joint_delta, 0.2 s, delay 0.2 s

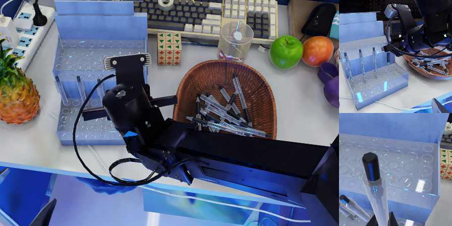R joints 49 113 75 13 31 18, 435 49 146, 88 23 -41, 23 -97 -7, 9. L joints -19 3 1 2 15 2, 216 185 185, 83 -55 -2, -55 -83 -1, 88. Camera -3 -1 724, 55 -5 -83, -4 -100 4

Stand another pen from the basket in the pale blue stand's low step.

R500531526527515450491
